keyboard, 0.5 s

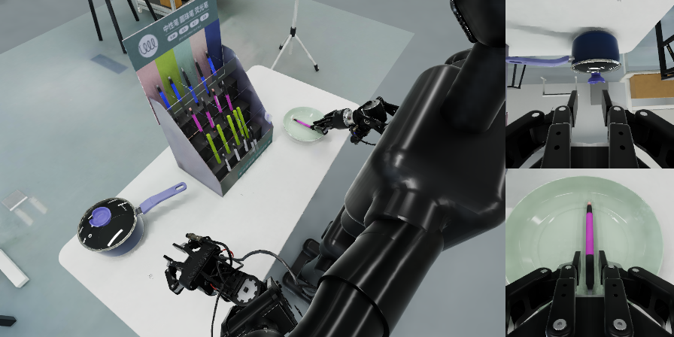R 264 827 761, -58 70 41, 57 -1 82, 23. L -192 651 182, -75 49 44, -52 -4 -85, 30. Camera 860, 0 84 55, 100 0 0

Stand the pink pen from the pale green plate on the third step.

R> f12 x3
